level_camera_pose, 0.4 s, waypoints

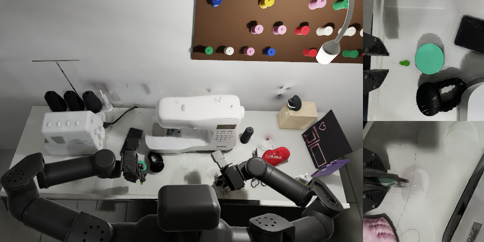R 207 1205 294, -8 99 15, 89 0 46, 30. L -179 1139 285, 0 100 0, 100 0 5, 25. Camera 1243, 1 89 46, 100 -1 0
R552801324492599515589500546030 L455785321500600500600500505025

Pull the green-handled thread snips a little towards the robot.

R552800324493599515589500546019
